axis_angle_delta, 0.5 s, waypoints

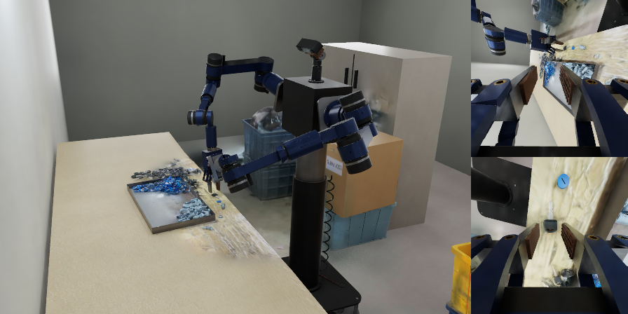R 412 -49 36, -2 6 -100, 97 25 -1, 33. L 509 247 250, -12 -89 -44, -17 45 -88, 33. Camera 945 1672 843, -33 -88 -34, -94 35 0

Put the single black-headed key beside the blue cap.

right position: 0.0 0.0 2.5; rotation: -0.44 0.35 0.83 0.2; gripper: 3.4
left position: 0.3 0.2 0.0; rotation: -0.32 -0.65 -0.69 0.3; gripper: 3.4
